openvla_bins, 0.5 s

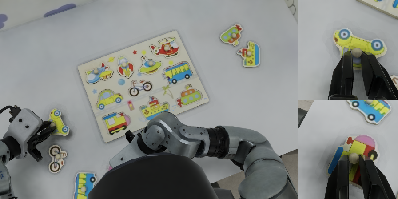R -57 164 649, -50 62 60, -65 -73 21, 12. L -247 68 674, 46 -31 83, 74 65 -17, 12. Camera 712, 0 -24 -97

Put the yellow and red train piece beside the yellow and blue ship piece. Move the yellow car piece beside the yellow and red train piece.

129 127 127 128 128 129 0 128 128 128 128 128 128 0
